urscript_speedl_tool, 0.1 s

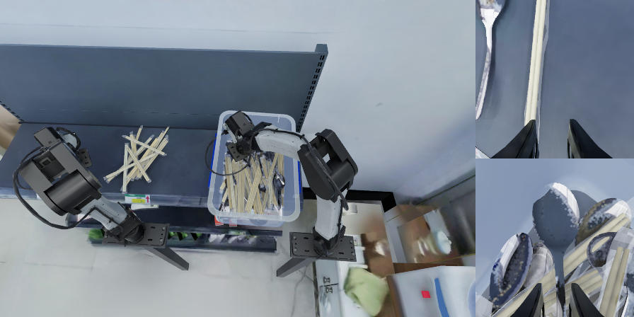R 7 834 497, -22 92 34, 83 -1 56, 20. L -583 830 440, -37 86 35, 87 20 45, 23. Camera 884, 0 87 49, 100 -1 0

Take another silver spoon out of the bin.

speedl(in_tool([-0.003, 0.000, -0.003, 0.00, 0.00, 0.00]), a=5) # right
rq_move(202) # right
speedl(in_tool([-0.007, 0.126, -0.068, 0.06, -0.08, -0.27]), a=5) # left
rq_move(194) # left
